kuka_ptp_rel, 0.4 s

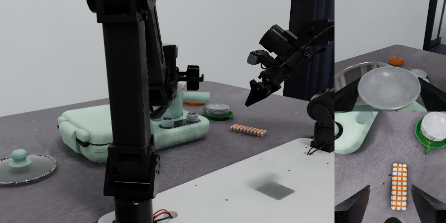R joints 24 36 30 -47 5 4, 189 -236 106, 57 17 -81, 30 -95 1, 58. L joints -49 86 28 58 -4 2, 286 -11 194, 70 -72 -3, -72 -70 1, 78. Camera -440 593 361, 75 -61 -27, -63 -78 0

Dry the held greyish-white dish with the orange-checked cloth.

R: PTP_REL {A1 -8.10, A2 -6.64, A3 -10.33, A4 5.70, A5 -3.57, A6 -3.59}
R: GRIP(58.4)
L: GRIP(65.1)
